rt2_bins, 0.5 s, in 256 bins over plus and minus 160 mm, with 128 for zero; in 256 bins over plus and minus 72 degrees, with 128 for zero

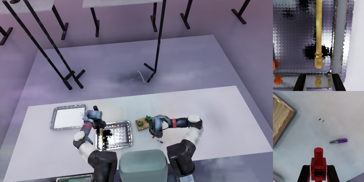R 251 -145 123, -1 0 -100, -63 -78 1, 24. L 371 359 68, -17 -1 -98, -6 100 0, 35. Camera -94 23 1422, 53 -3 -85, -9 -100 -2

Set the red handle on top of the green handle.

0 226 149 166 128 128 120 255 128 128 128 128 128 128 51
